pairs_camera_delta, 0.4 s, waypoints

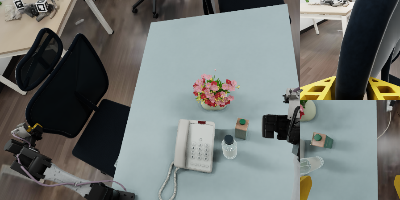R 394 72 601, 35 -1 93, 93 1 -35, 94. L -663 148 1233, -9 -74 67, 93 -30 -20, 30. Camera 974, -33 -47 -82

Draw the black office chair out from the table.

R: rotation rx=+0.1 ry=+0.0 rz=-0.1 | L: position x=-33 y=+5 z=+10 rotation rx=+0.0 ry=+0.2 rz=+0.0 grip=-30
